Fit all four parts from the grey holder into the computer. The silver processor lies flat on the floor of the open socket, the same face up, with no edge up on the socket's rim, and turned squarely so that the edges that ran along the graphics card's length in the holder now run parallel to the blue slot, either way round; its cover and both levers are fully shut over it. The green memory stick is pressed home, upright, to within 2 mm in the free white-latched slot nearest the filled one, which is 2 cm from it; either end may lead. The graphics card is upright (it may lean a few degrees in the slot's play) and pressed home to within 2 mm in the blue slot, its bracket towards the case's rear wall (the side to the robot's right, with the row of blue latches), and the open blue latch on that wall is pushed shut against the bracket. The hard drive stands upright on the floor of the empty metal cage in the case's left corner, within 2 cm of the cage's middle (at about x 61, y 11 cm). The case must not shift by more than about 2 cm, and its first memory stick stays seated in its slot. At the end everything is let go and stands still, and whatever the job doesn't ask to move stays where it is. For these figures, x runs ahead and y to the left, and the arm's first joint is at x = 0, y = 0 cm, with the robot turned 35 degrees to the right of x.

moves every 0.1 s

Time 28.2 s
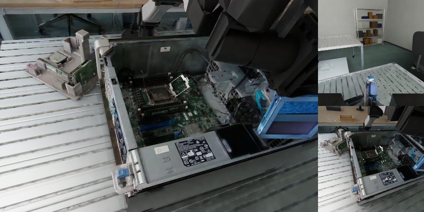C549 R576547313600505495495500400018

R495506509500497503490
R497506511498497504490
R500506512496499505490
R501506512495499506490
R503505513494500507490
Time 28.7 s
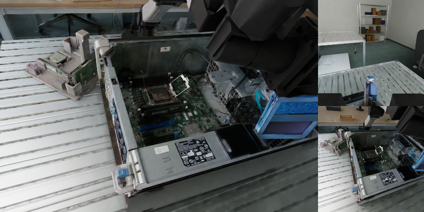C549 R578550315600510498498497400018

R503501513493501508490
R504500511493502508490
R504500511493502508490
R505502509494501507490
R505502509495501507490
